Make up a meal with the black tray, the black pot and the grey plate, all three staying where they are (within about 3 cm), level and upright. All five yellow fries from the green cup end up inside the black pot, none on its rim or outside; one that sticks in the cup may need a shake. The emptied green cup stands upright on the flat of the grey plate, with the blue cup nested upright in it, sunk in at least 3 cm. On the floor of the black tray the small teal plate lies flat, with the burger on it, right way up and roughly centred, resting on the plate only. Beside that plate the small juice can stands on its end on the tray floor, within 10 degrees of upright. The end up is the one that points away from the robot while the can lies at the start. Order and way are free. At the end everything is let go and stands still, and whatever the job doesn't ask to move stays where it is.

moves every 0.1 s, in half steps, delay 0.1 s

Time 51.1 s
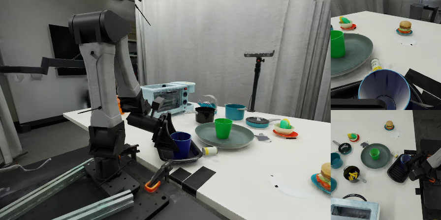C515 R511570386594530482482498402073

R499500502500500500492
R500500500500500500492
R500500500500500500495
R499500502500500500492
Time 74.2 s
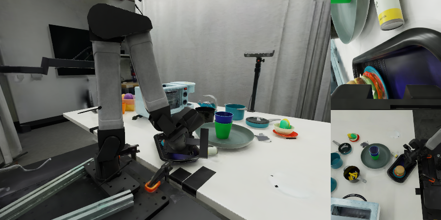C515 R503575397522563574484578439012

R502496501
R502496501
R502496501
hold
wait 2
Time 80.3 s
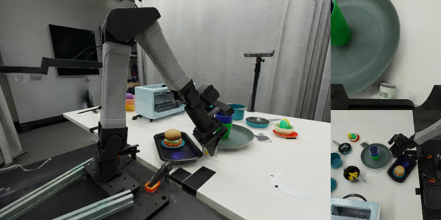C515 R537578387554582520527506404046

R496502502502498501489
R494504501502500501489
R494504498500500503495
R494504498500500503489
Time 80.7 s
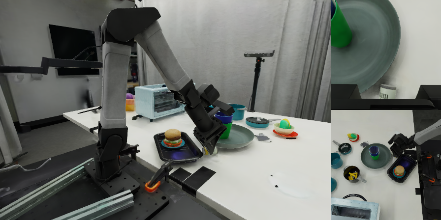C515 R538578388555581521527506404029

R494504498500500503489
R494504498500500503489
R495504496500500503489
R495504496499500502495
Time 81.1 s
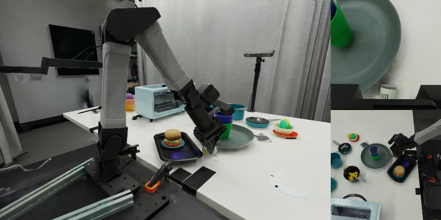C515 R538578388555581521528507404027

R495504496499500502495
R495504496499500502495
R494504498499500502505
R494504498
R494504498
R494504498
R494504498
R494504498
R494504498
R494504498
R494504498
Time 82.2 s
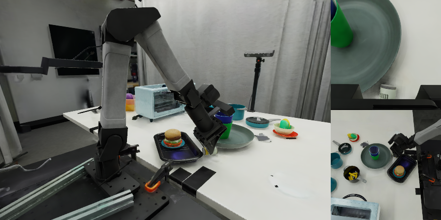C515 R538578388555581522528507404027

R494504498
R494504498
R494504498
R499494489
R502482478
R514480455497502503500
R528480432499508502500
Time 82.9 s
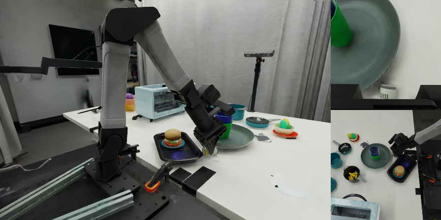C515 R538578386554582522528508404027

R544480425500510497500
R552480429501512493500
R543480455499506492500
R538490470499502492500
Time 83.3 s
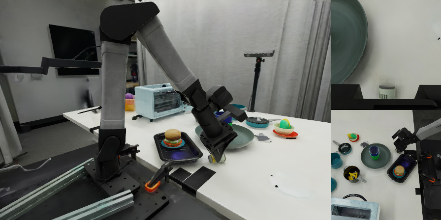C515 R541578374553583517520508402026

R538502477499500494500
R533502486501500493500
R532500490501500493500
R524502494497500495521
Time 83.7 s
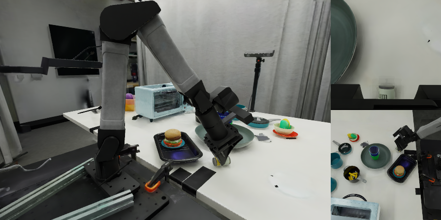C515 R543578371554582518519509402026

R519502495497500495521
R521498497498502496514
R524492496498502493500
R524492496498502493500
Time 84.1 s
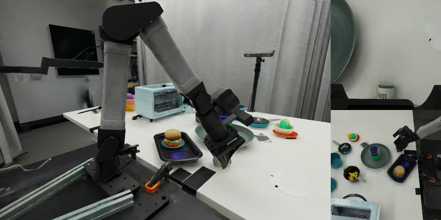C515 R543579370553583518520509402047

R523492498498502493500
R523492498498502493500
R521492500498502493500
R518492497495500509500
R514492496489500525500
R511488496486500538500
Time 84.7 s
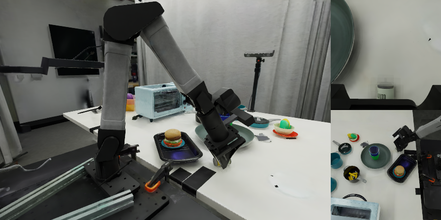C515 R544579370550585517519508402045

R504486495486500545500
R487484494485500552500
R474488494483498558500
R464490490483498561500
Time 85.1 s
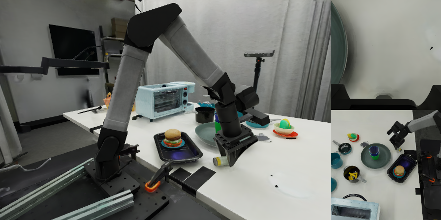C515 R549578370533594511518505402045

R460490492481498563500
R464488493483498561500
R471484497483498558500
R478488498488498545500
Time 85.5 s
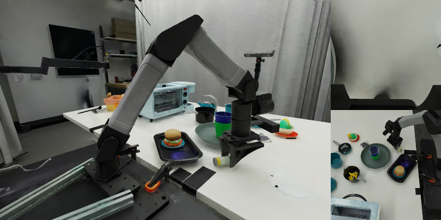C515 R548578370509600504518502402045

R480490499492498532500
R483492499495498522500
R493494502494500516500
R508496506497500510500
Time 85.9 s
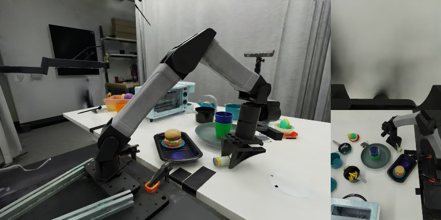C515 R547579369489599498518501402045

R512498507498500506500
R509494508
R505490507
R505492507500500500495
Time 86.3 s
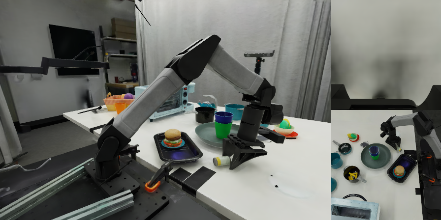C515 R548579369484599497518500402045

R506492508501500498495
R509492508500500497489
R508494506500500497489
R505496507501500498495
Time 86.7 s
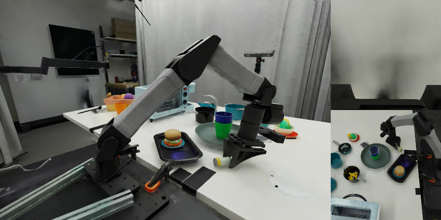C515 R548579369484599497518500402033

R501498506501500498489
R499500504500500500489
R499500504500500500489
R500500503500500500489
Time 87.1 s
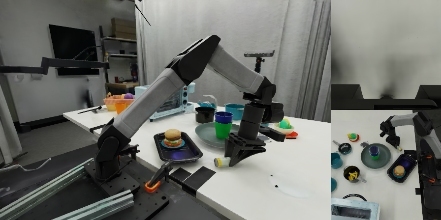C515 R549578369485599497519500402026

R499500502500500500495
R500500500500502500495
R500500500500502500495
R500500500500502500505
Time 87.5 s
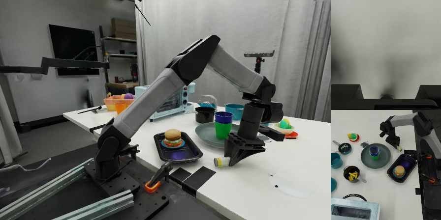C515 R548578370485599497519500402026

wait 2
R502486501507496495500
R505470504511492491500
R506446508519484480500
R511424512527478471500
R512416523535474461500
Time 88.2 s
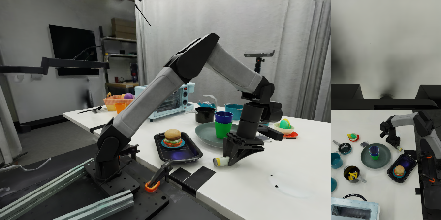C515 R548578370485599498520501402026

R517422533538470454500
R510442537540468452500
R503456537539468457500
R502462538539468457500
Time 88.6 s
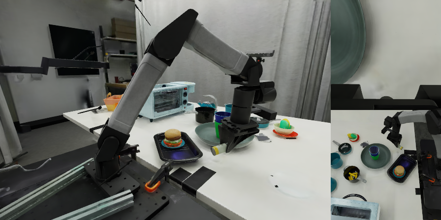C515 R545567373502599514534512407026

R507458542540468455500
R505454544540466452500
R507450545540466452500
R502450541540466452500
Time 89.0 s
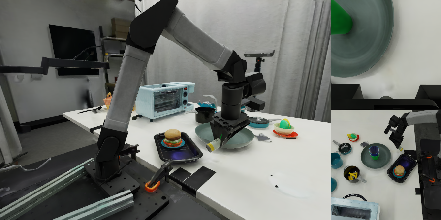C515 R542564376513595529546520413026

R499452541540466452500
R492456538540466452500
R489458535538466451500
R484460531539466450500
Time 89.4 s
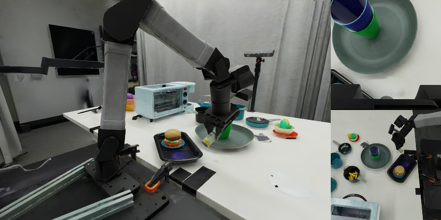C515 R538560382524584549563525426026

R483460527539466450500
R479462525539466450500
R475464524539466450500
R468468520538466448500
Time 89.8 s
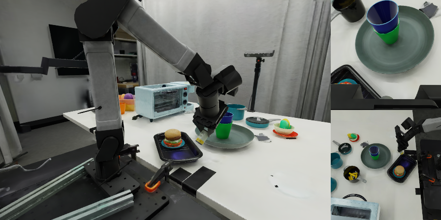C515 R532558384530569566576525440026

R462470518538466448500
R457472514539466447500
R454470514538464445500
R456472512539464444500
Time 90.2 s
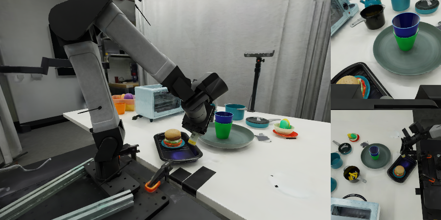C515 R524558385531554578585521452026

R456472512537464443500
R465488510536466441500
R474504507532468443500
R486516504526476454500
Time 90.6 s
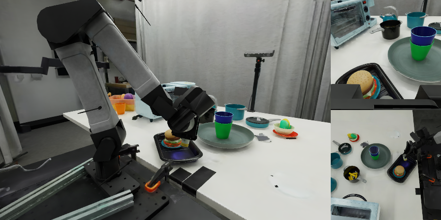C515 R515560385527531591594511468026

R496518505519482461500
R505508504513486466500
R509500502508488468500
R510494501507492472500
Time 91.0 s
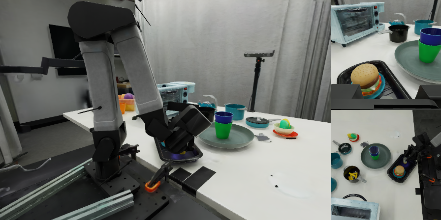C515 R513567385523522595596507475026

R503496500505494478500
R499500502504496485500
R494504501503496487500
R494508501502498491500
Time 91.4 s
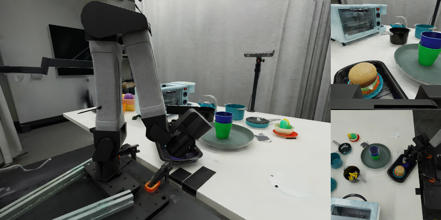C515 R514568385522518596597501477026

R493508499502498494500
R493504499504498493500
R496500499501498493500
R494500498
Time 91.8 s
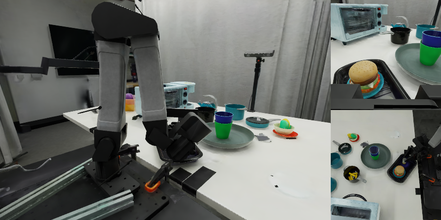C515 R514570385521517596598501478026

R494500498500500497521
R494500498500500497521
R494500498500500497515
R495500496
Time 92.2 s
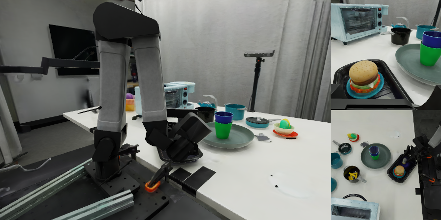C515 R514570386521517596598500478048

R497500497
hold
hold
hold
